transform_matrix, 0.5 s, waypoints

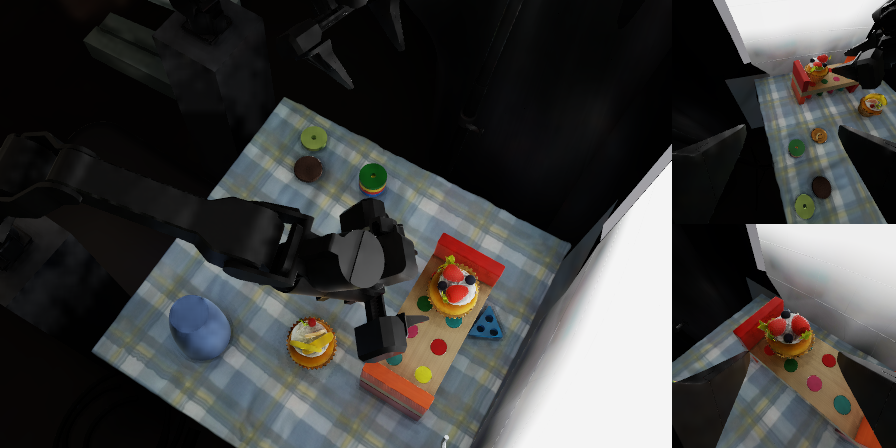R 563 -15 151, 60 51 -62, 65 -76 0, 82. L 373 183 242, 76 -20 -62, -25 -97 2, 86. Camera 625 -284 932, -22 33 -92, 83 55 0
right matrix: 0.476 0.646 0.597 0.563 0.398 -0.764 0.509 -0.015 0.785 -0.004 -0.620 0.151; gripper: 0.082
left matrix: 0.607 -0.248 0.755 0.373 -0.143 -0.969 -0.204 0.183 0.782 0.016 -0.623 0.242; gripper: 0.086

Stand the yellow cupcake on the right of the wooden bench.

right matrix: 0.550 0.478 0.685 0.488 0.292 -0.878 0.378 -0.107 0.782 -0.008 -0.623 0.185; gripper: 0.086
left matrix: 0.470 -0.564 0.679 0.410 -0.305 -0.826 -0.474 0.067 0.828 0.015 -0.560 0.183
